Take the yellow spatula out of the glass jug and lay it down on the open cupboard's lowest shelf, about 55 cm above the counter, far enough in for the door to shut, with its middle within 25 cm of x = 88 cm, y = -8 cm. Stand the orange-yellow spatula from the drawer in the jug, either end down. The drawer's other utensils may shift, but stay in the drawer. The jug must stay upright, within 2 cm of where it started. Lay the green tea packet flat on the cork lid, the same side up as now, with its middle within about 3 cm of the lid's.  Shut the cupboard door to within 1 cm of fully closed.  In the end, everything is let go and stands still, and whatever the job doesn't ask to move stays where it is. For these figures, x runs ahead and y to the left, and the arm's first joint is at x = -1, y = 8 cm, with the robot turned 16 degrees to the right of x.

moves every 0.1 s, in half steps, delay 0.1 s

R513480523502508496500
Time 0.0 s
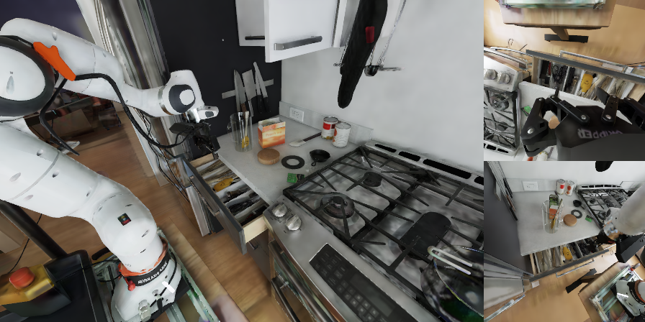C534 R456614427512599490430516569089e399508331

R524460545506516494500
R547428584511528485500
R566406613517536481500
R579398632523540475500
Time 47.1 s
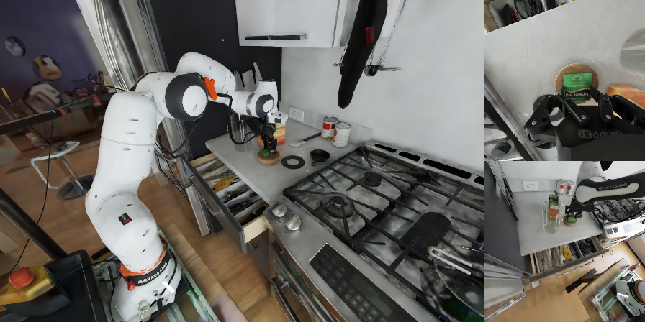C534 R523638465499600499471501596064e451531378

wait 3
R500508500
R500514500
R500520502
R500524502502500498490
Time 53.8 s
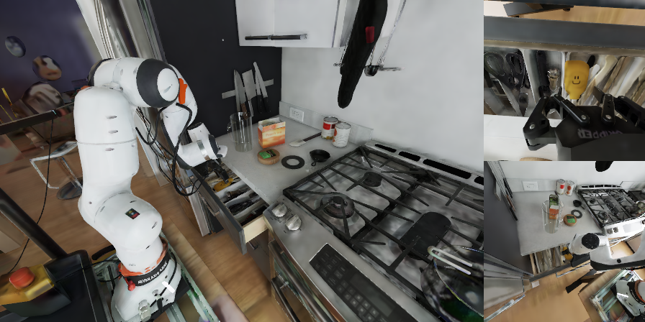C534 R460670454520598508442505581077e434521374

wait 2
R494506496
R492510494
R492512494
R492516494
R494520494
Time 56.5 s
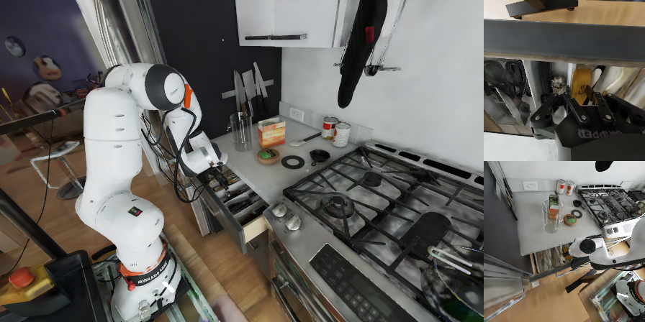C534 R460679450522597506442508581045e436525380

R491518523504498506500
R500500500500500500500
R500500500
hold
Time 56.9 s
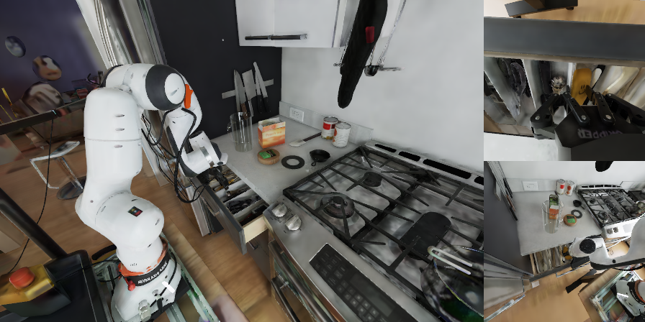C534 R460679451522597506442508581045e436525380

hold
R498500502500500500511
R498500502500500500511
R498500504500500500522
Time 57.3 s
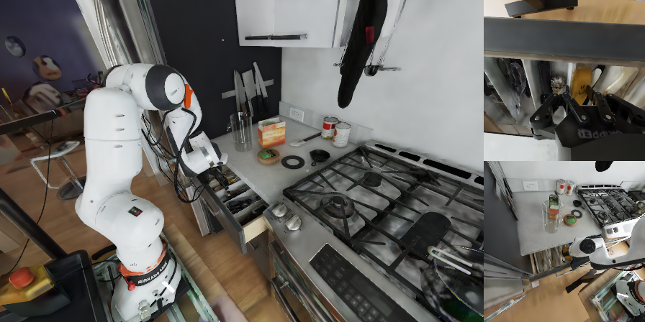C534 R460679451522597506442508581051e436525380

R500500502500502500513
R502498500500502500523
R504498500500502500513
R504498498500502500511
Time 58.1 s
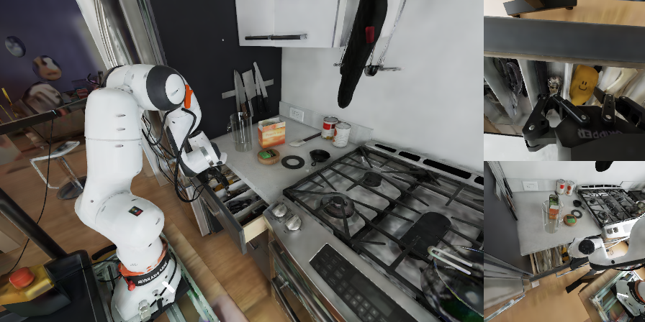C534 R459679453522597507441507581079e435526381

R504498496
R504498496
R502498496
R502498496
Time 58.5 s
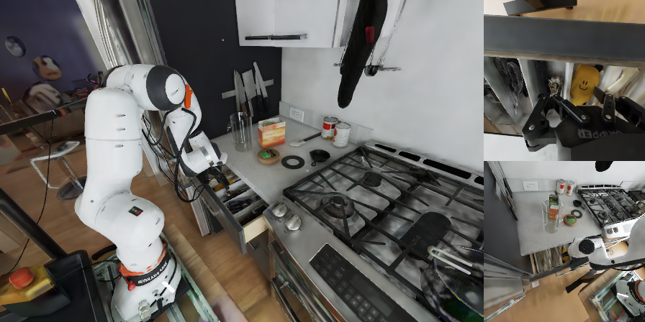C534 R460679452522597507442507581079e435525380

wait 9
R498498498
R498498498
hold
hold
hold
hold
hold
R498478500
R500458500
R506448506502508498500
R517446509506518494500
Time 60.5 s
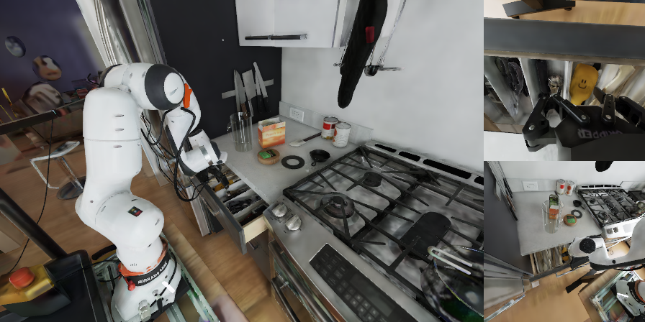C534 R459677453521598508442506582079e435524379

R525454515508530492479
R529462520511540489479
R527474521511540489465
R527482521509536489475
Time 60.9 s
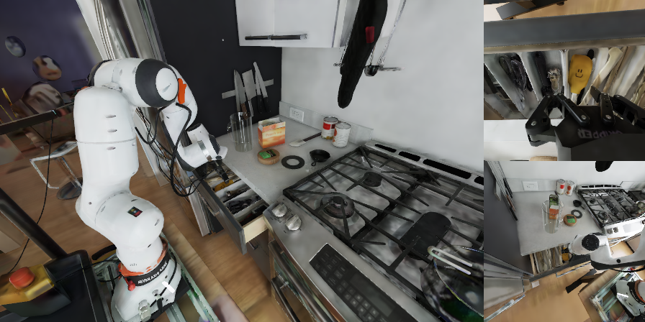C534 R462669456523597511453502588061e433521375

R521490517505524490485
R519494515502514492495
R517498511500508492500
R515500509498506492500
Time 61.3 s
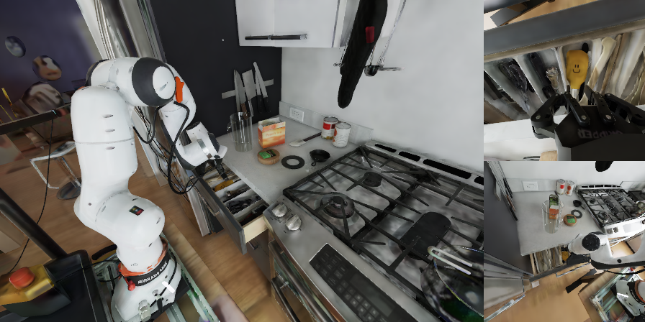C534 R463668457526596512463498593041e432521375

R514500507498504492500
R512500507498504492500
R511500509498502494500
R506502508
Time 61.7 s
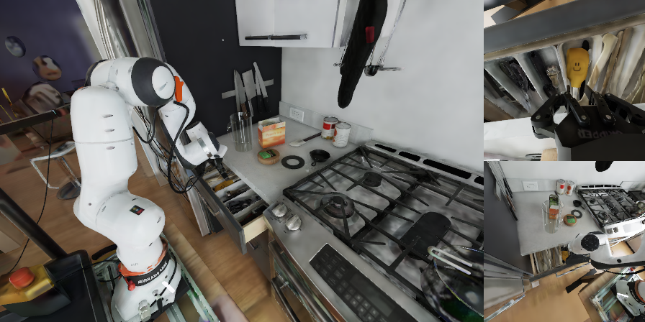C534 R464667457527596511465499594041e431521375

R504506506
R502508502
R500510500
R500508500
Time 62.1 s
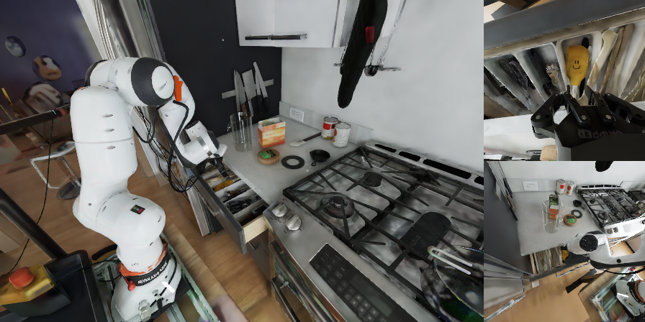C534 R465667458529595510465501594041e431521376

R498506502
hold
hold
hold
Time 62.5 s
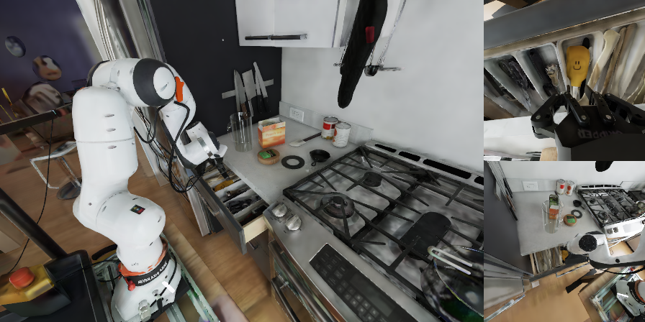C534 R465668458529595510465501594041e431521376

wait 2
R502504502504500500500
R504508504506498498500
R506510506506498498500
R506514508508498500500
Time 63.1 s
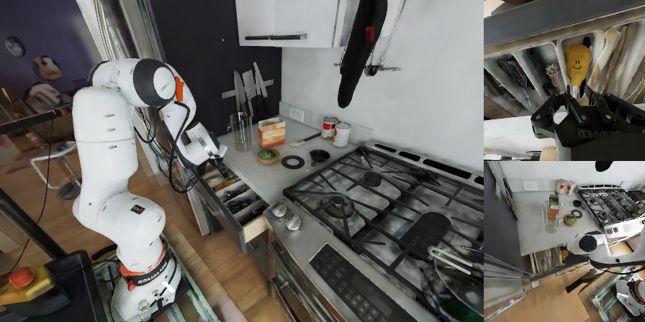C534 R466668458530595510465501594041e431522377

R507518510508500500500
R505516510508500500500
R505518512508498500500
R505518514508498500500
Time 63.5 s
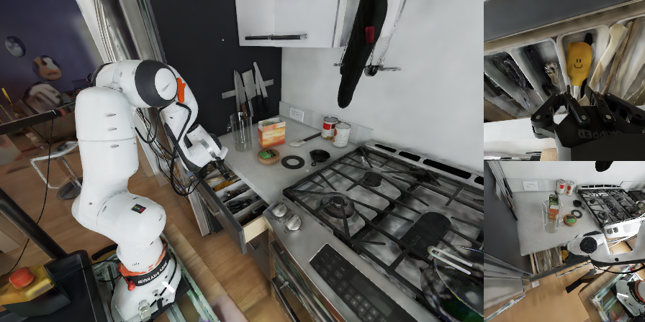C534 R467670458532594513465499594041e432523378

R505516512508498502500
R507516512508498502500
R507516512508498500500
R505516512508498500500
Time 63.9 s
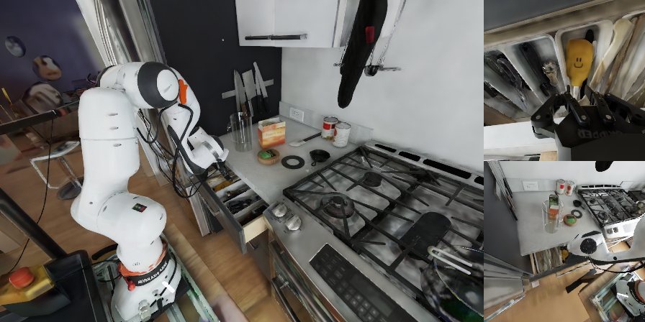C534 R468672459533593515464498593041e432524380

R503516512508500500500
R503518512508500502500
R503516512508498502500
R503516512506498502500
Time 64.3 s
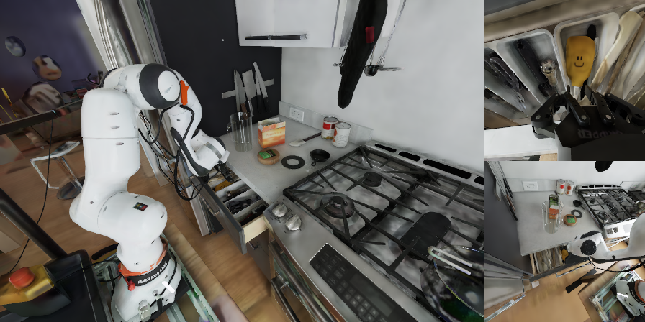C534 R470674460534592517464496593041e432526382

R503518510
R501520510
R501520510
R498526508
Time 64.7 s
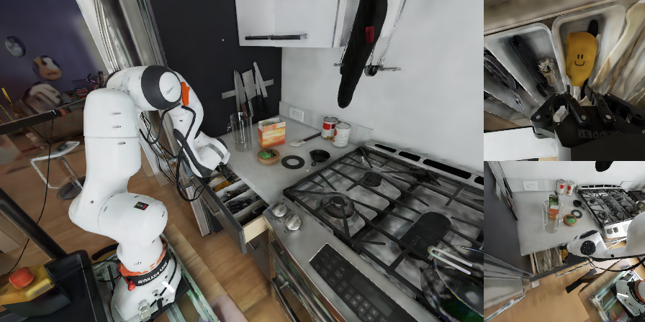C534 R471675461536592519463495593041e432527384

R498532508502500506500
R498538506502500506500
R500542506500500506500
R498542502500500506500
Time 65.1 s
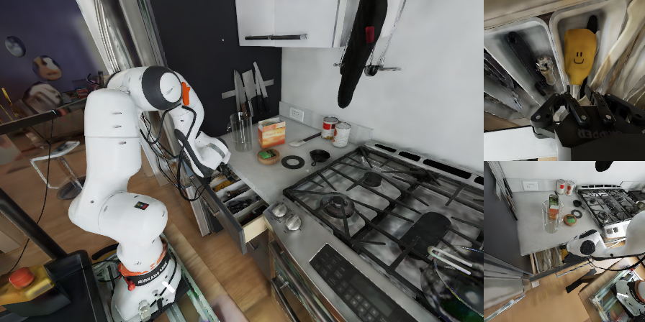C534 R472675462536591520463494593042e432528384

R500500500500500500500
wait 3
R500504500500500500495
R500506500500500500495
R500506500500500500494
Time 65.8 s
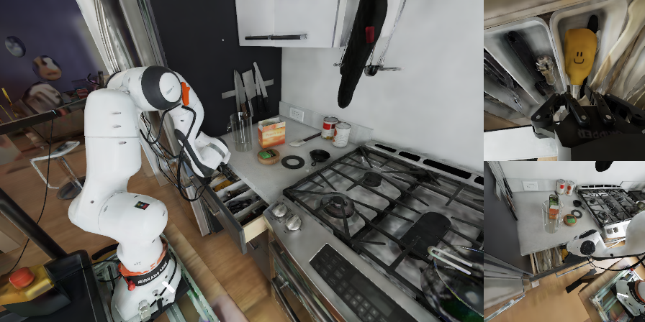C534 R472675462536591520463495593038e432528385

R500508500
R500508500
R500508498
R500508498
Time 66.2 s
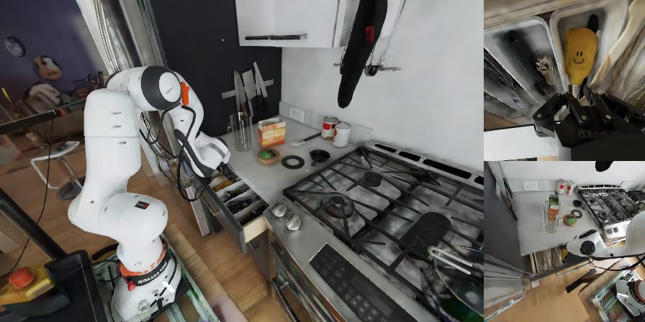C534 R472675462537591520463495593034e432528385

R500508498
R500508498
R498508498
R498508498
R498508498
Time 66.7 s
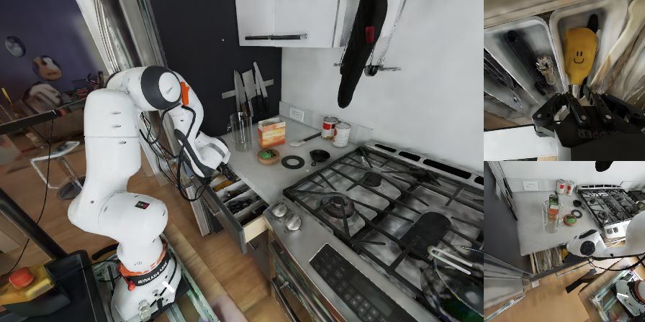C534 R472675462537591520463495593034e432528385

R498508498500500502466
R498508498500500502466
R498508500500500502469
R498500502500500502479
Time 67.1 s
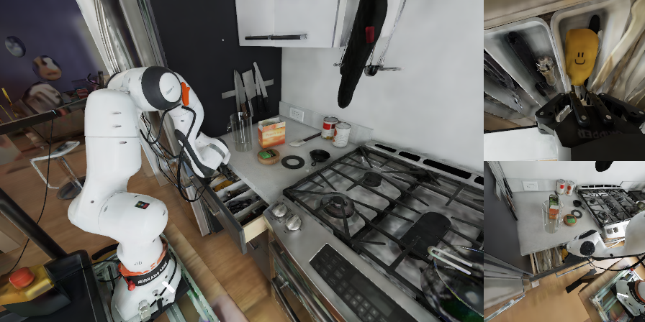C534 R472676462537591520463495593017e432528385

R500496502500500500488
R500496498
R500496498
R500496498
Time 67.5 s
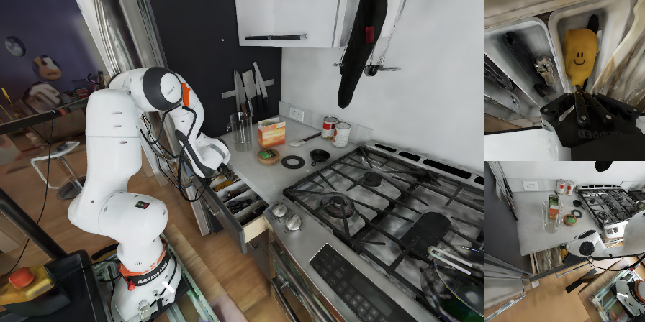C534 R472676462537591520463495593000e432529386

R500496498
R500496498
R500496498
R500496498
R500496498
R498484498496500500500
R498470496494502498500
R496458494490502497500
R495450490488502495500
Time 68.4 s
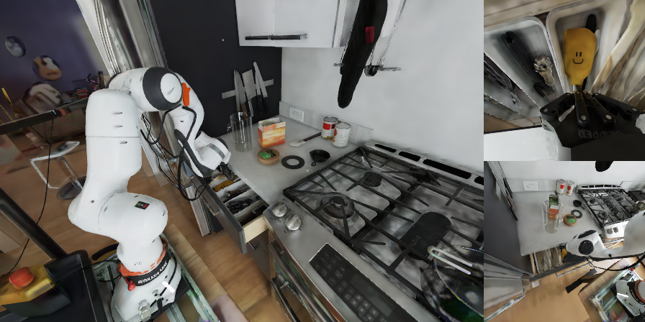C534 R472676463536591518464496593000e432528385

R497454490490502495500
R501462490494500494500
R505472490
R507480488
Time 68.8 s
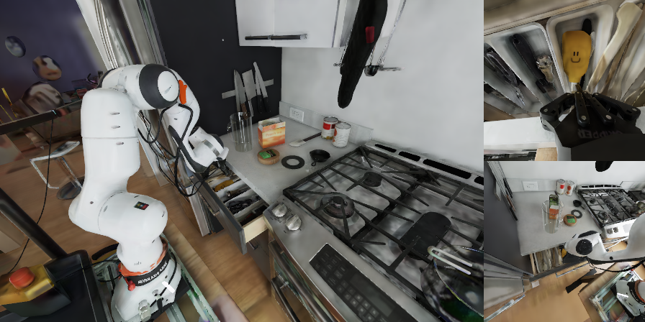C534 R470672463537592515464500593000e431526383

R507484490
R507486490
R506486492
R504488494
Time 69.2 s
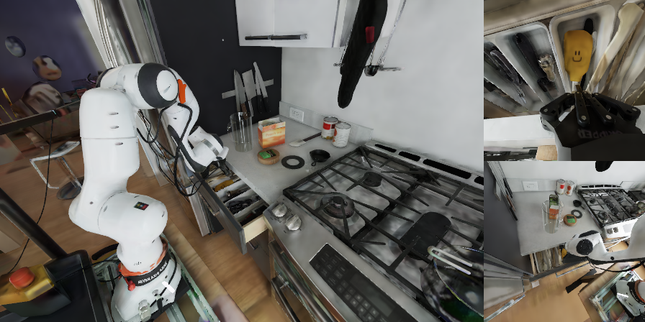C534 R471671462538591514464501593000e431525382

R504492498
R502496500
hold
hold
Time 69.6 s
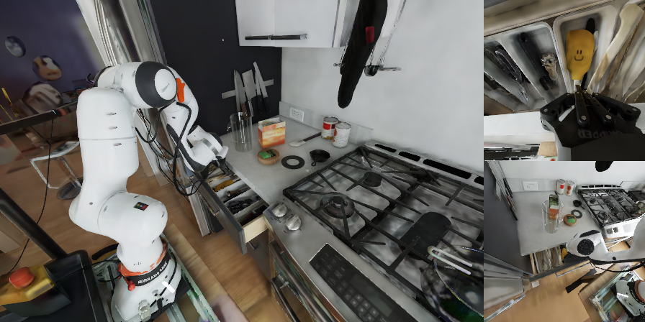C534 R471669461539591513464501593000e430524381

hold
R490506503502494502517
R480510501504488504517
R472516499506482506532
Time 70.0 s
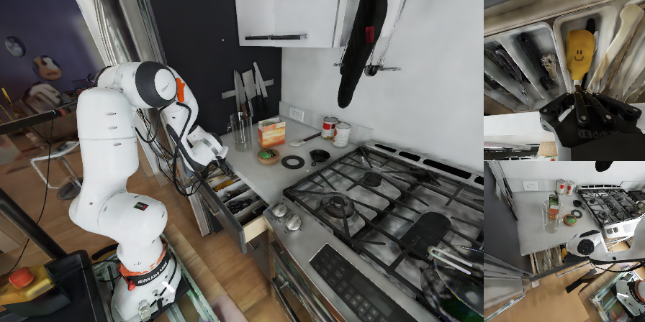C534 R471669461539591513464501593003e430524380

R462522500509476510522
R468532498507482510518
R476540497507488510509
R484544503504494508506
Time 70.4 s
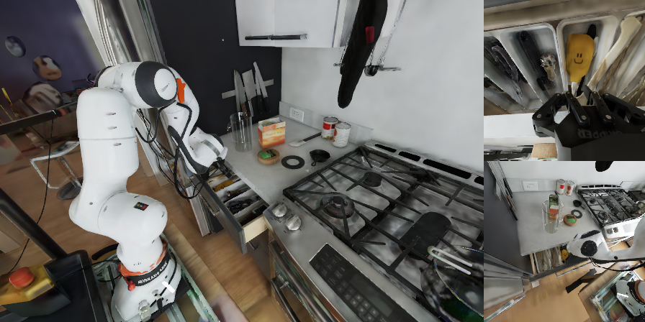C534 R469670461537591518456500590037e431524380

R488550507504496508500
R486546509502498506500
R487538513504498506500
R485532515504498506500
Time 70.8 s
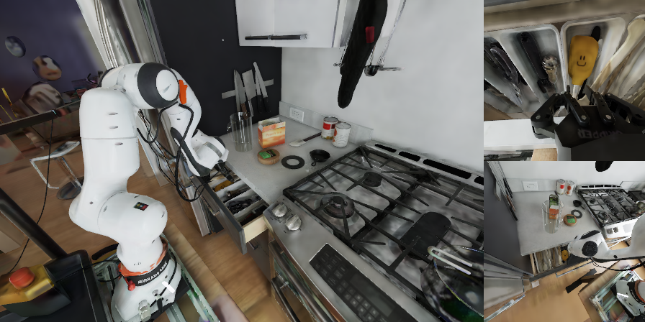C534 R469673460536591519455499589042e432525382

R485528515504496506500
R483526513504496506500
R483526513504496506500
R487526511
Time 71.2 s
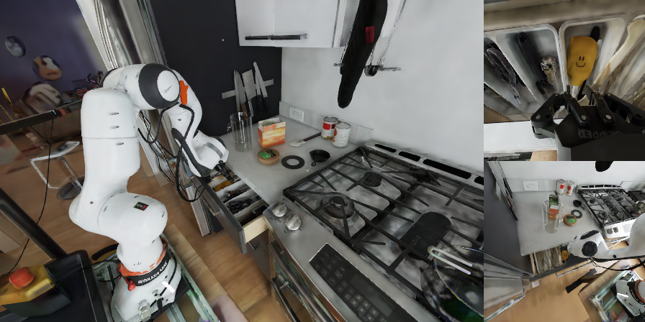C534 R469673460535591520455498589042e432526382

R490520509
R494510506
hold
hold
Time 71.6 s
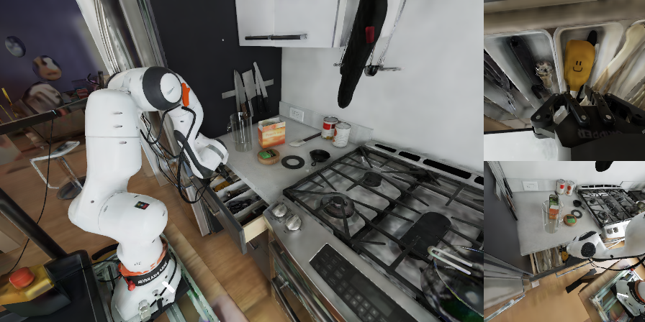C534 R467677462533592521454496589042e432528385

R502494498
R502494498
R502494496
R502494496
R502494496
R502494496
R502494496
R502494496
R500496496
R500496496
R498498496
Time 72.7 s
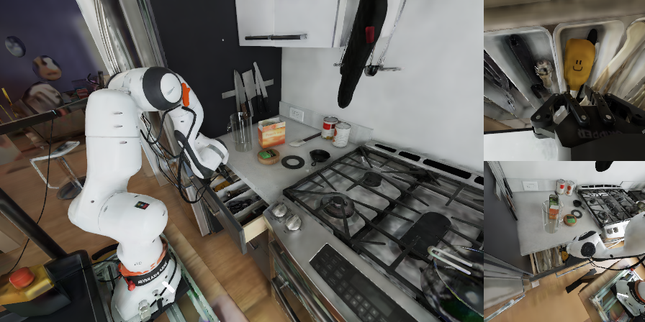C534 R468677462533592522454496589042e432528385

R498498496
R498500496
R498500496
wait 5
R504502500
R510500499498500500500
R514500499
R520500499
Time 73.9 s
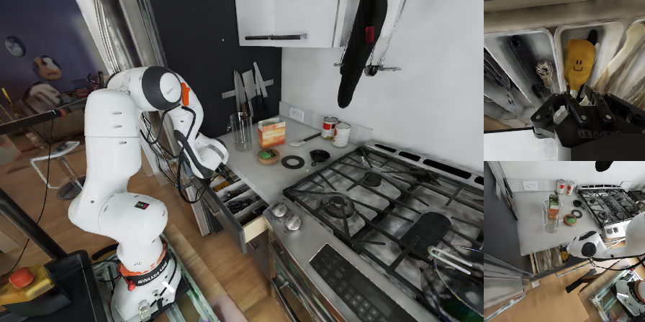C534 R468676462533592522454496589042e432528385

R518502499
R514504499
R512512499
R512518501
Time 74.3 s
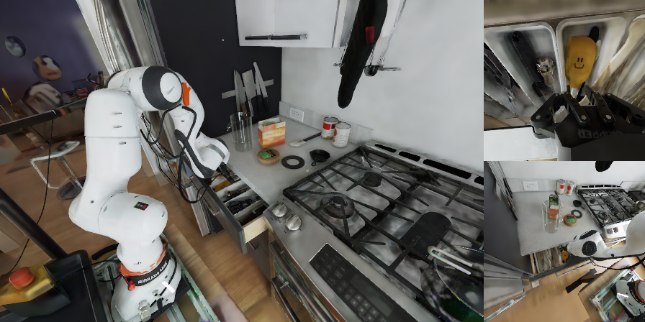C534 R469675462533592522453496588042e432528384

R512518501
R514524503
R516530503
R516530503
R518536505
R520540507
R520542507
R520540505
R520538503
R518540499496502500495
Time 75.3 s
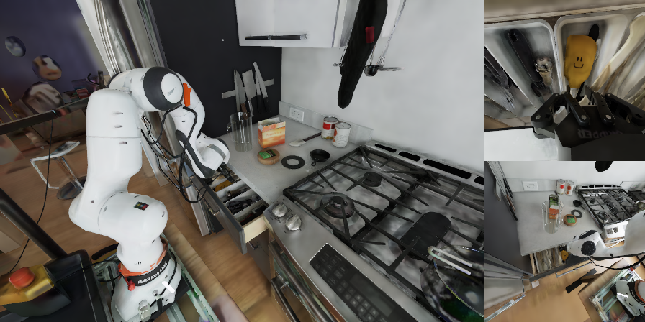C534 R469676463533592522453496588042e433528385

R518542499496502500495
R518540499496502500494
R516536501
R516534499
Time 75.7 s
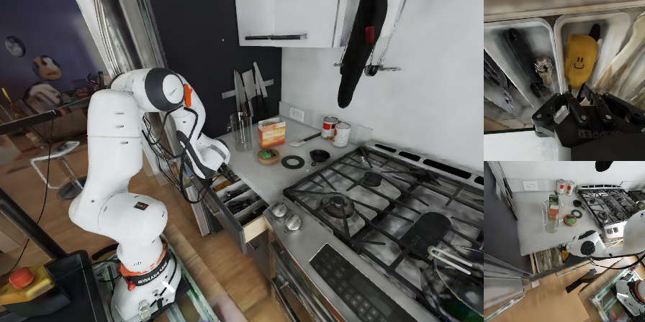C534 R469677463533592521453496588035e433529386

R516530501
R516528501
R516528501
R516528501
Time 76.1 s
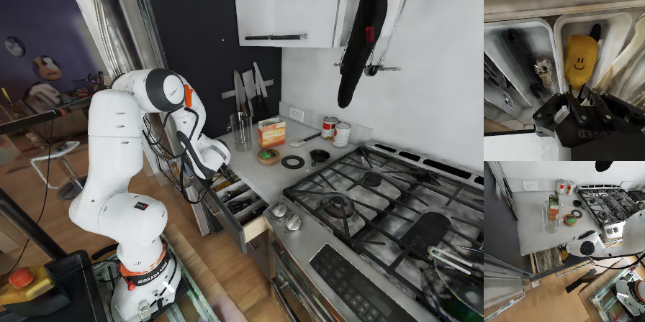C534 R470678463533592521453496588034e433529386

R516526499
R514520499
R510514499
R508510498500502500466
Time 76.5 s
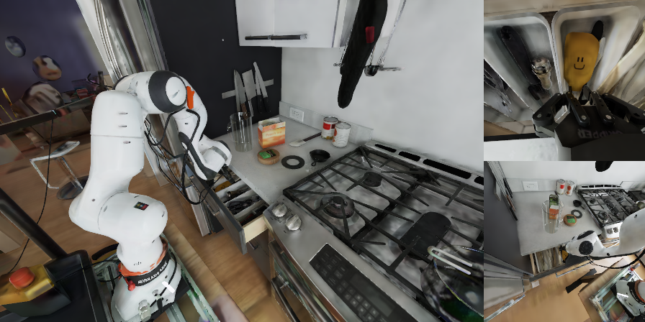C534 R471680463533592521453497588034e434531388

R506510498500500500466
R506512496498500500468
R502512496498500500470
R500512496498500500471
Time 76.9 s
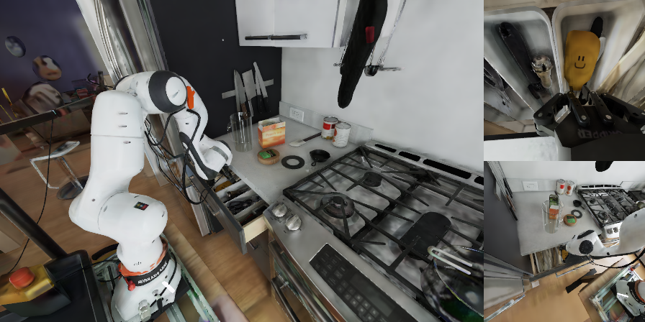C534 R472680463533592521453497588029e434531388

R500512496498500500471
R500512496
R500512496
R500512496
R500512496
R498506496
R498500496
R498494496496502500490
R496488494
R496486494494502498490
R494480494494500498490
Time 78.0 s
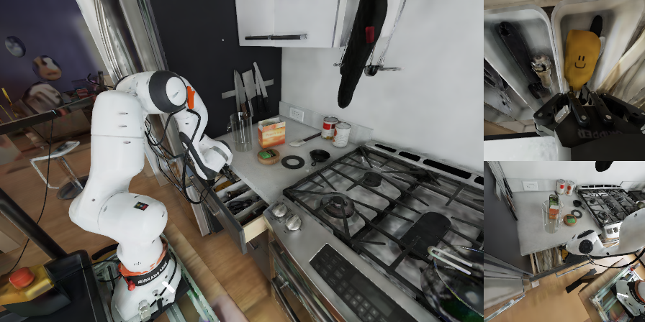C534 R472680463533592521454497589029e434531388

R492474492494500496490
R490468493494500496490
R490462493494500496490
R490460493494500498490
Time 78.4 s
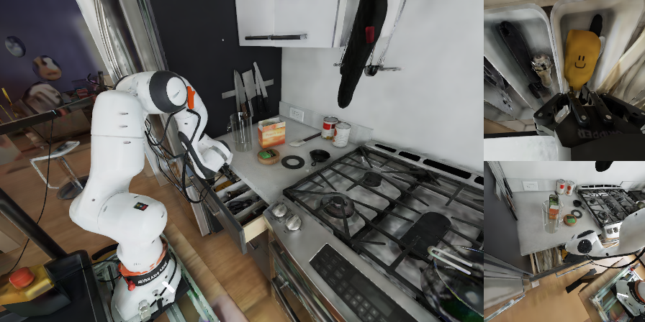C534 R472680463534592519455498589029e434531388

R490460493
R488460493
R488460493
R488460493
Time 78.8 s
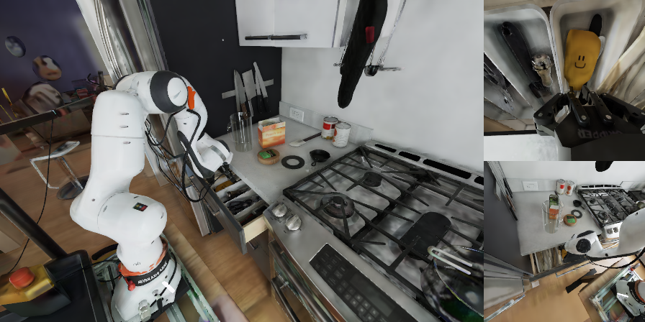C534 R472680463533593517455500589029e435531387

R490462493
R494468494
R498476498
R500488500
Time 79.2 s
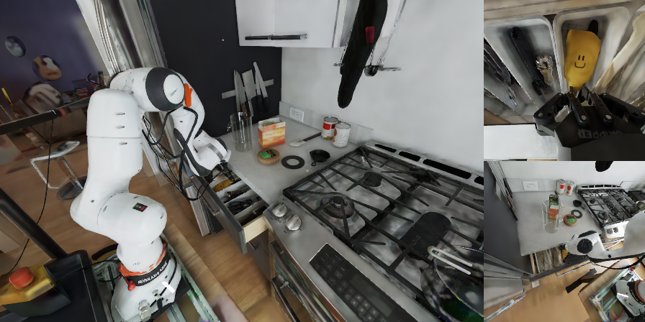C534 R471676462534593516455501589028e434528385

R502498502
R502504504
R502508506
R502508506
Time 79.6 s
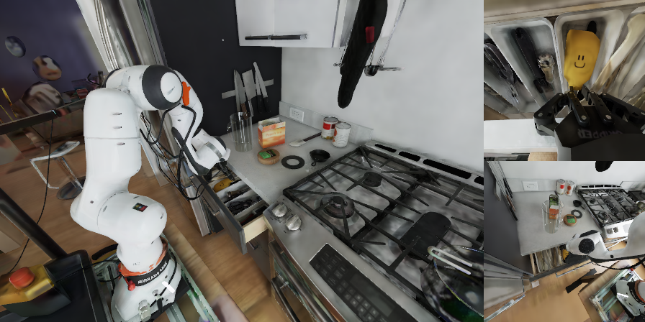C534 R471674462534592517455501589028e433526383

R498494504
R492482502500500502490
R488468501498500504490
R484456499498500506490
R486446499498500508490
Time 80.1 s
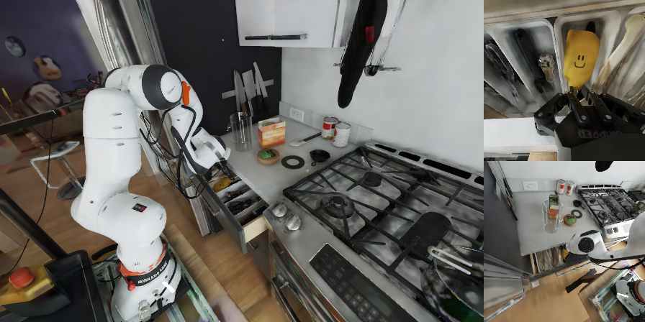C534 R470672462533593515455501589028e433526381

R488442497498500508490
R490440499499498510490
R490440501497498510490
R492454504498496506490
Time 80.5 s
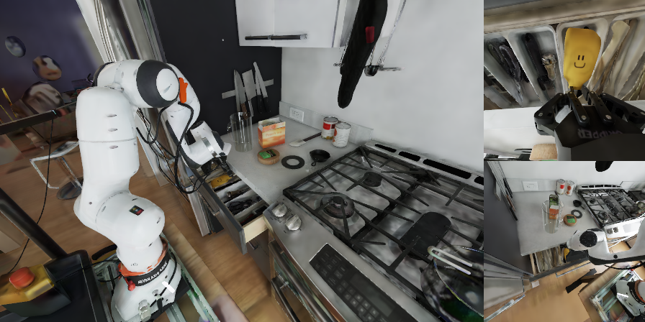C534 R469667461529595513456501590027e433522377

R492466506
R492478508
R490486509
R491488511
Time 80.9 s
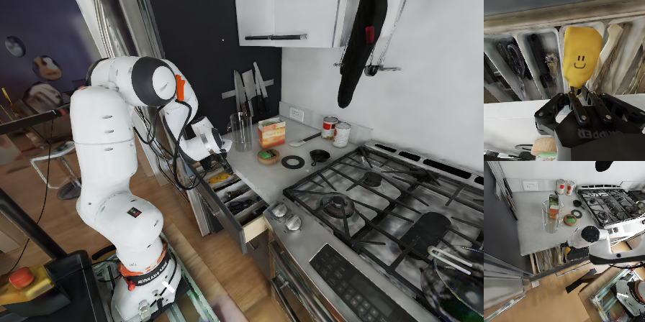C534 R470663460526596512455501589025e433520373

R493488510
R495488510
R496490508
R496490508
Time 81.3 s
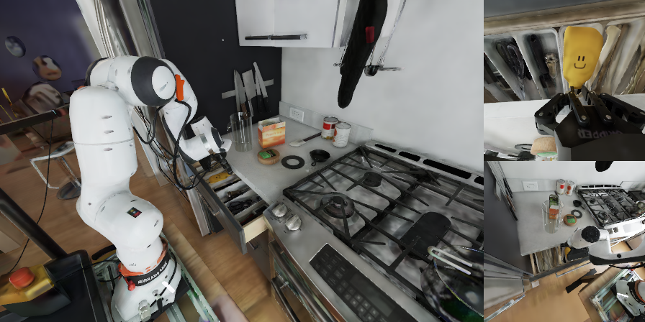C534 R469662460526596512455501589025e433520373

R496492506
R498496504
hold
hold
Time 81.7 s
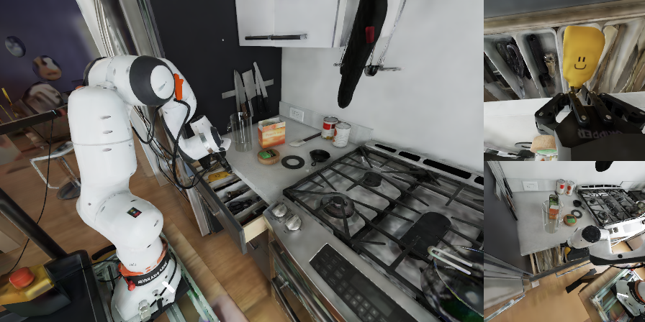C534 R468661461526596513454501589024e432519373

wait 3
R473496489500502502490
R445490475498502504490
R403482455496502508490
R374476435495502510490
R362470419493502510490
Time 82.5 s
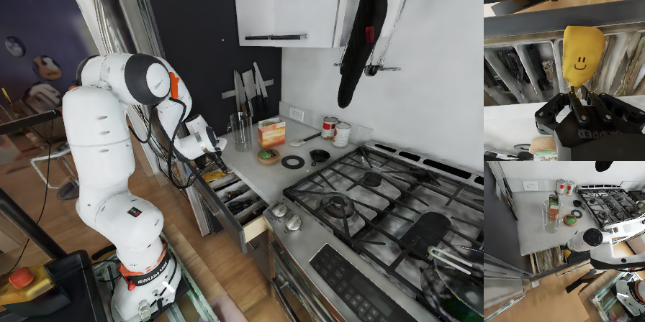C534 R460660460523596513454499589024e429517370

R361468409491502511490
R365464407489502511490
R371462407489500511490
R393426418489500513490
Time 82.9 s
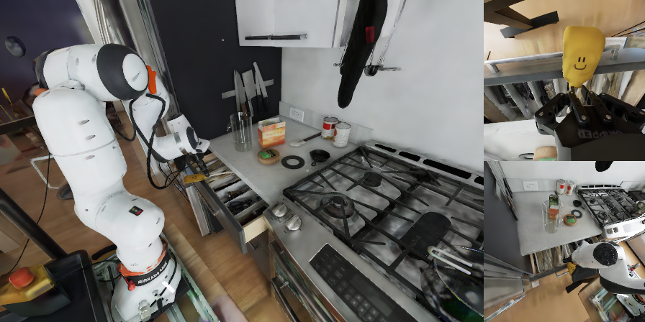C534 R437655451516598511455498589024e420512360

R416390430487500515490
R462352456491508521490
R493326478495514524490
R526320501502524530490
